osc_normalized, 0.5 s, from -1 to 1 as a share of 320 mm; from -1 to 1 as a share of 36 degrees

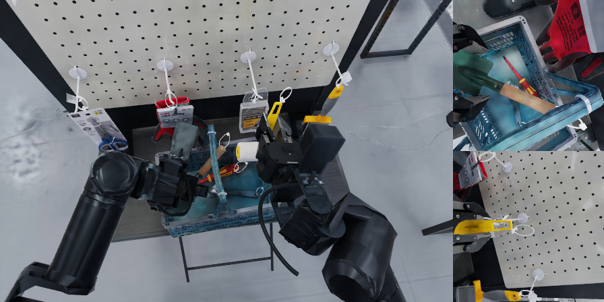R 504 -144 389, 96 3 -26, -5 -96 -28, 20. L 473 41 174, 26 -11 -96, -37 -93 1, 69. Camera 213 -21 920, 42 -6 -91, -13 -99 0

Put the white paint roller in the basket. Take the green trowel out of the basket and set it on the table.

[-0.007, 0.044, -0.372, 0.274, 0.276, -0.104, 0.85, -0.067, 0.210, -0.003, 0.050, 0.070, 0.035, -0.08]
